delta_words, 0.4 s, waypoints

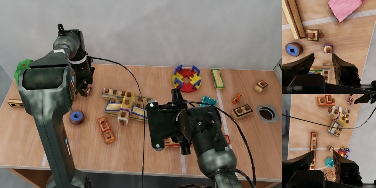R 95 569 310, -7 88 46, -15 -47 87, 52. L -204 664 505, 1 100 -6, 19 6 98, 53. Camera 712, 0 81 58, 100 0 0

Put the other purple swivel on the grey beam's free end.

R right 0 tipaway 0 open 1 L left 6 up 8 away 14 tipaway 3 tipleft 1 open 1
